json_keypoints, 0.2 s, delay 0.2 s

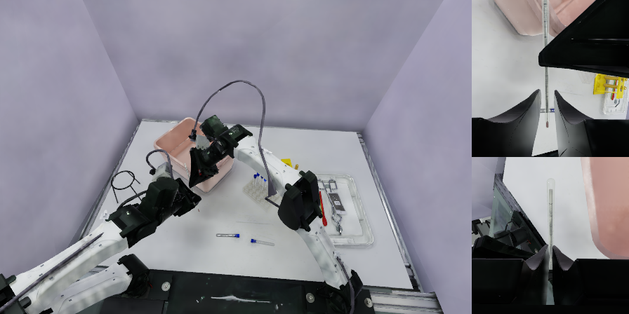R 290 168 172, -14 71 -69, 45 -58 -68, 5. L 240 154 151, 78 -24 -58, 20 -78 59, 18. Camera -130 -2 835, 63 4 -78, 7 -100 0
{"right": {"points": [306.1, 83.2, 254.9, 284.0, 175.3, 180.2, 295.4, 160.8, 163.1]}, "left": {"points": [146.2, 183.4, 220.5, 243.5, 139.2, 162.5, 235.9, 169.2, 139.7]}}

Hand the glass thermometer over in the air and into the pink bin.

{"right": {"points": [306.4, 83.1, 254.7, 278.7, 182.6, 188.6, 301.4, 153.4, 154.4]}, "left": {"points": [146.8, 183.2, 220.1, 242.2, 145.8, 157.0, 238.4, 161.4, 145.1]}}
